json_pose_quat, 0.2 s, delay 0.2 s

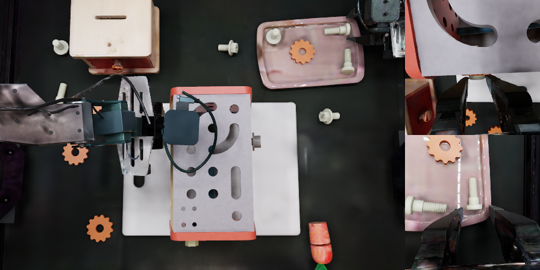R 309 -302 25, 18 52 -84, 97 7 25, 39. L 90 84 99, 13 -35 -93, -99 0 -14, 23. Camera 1 4 698, 12 1 -99, 0 -100 -1
{"right": {"position": [0.309, -0.302, 0.025], "rotation": [0.108, -0.626, -0.725, -0.266], "gripper": 0.039}, "left": {"position": [0.090, 0.084, 0.099], "rotation": [0.076, 0.684, -0.704, 0.176], "gripper": 0.023}}

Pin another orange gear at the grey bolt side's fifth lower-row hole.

{"right": {"position": [0.307, -0.300, 0.024], "rotation": [0.109, -0.620, -0.730, -0.265], "gripper": 0.000}, "left": {"gripper": 0.000}}
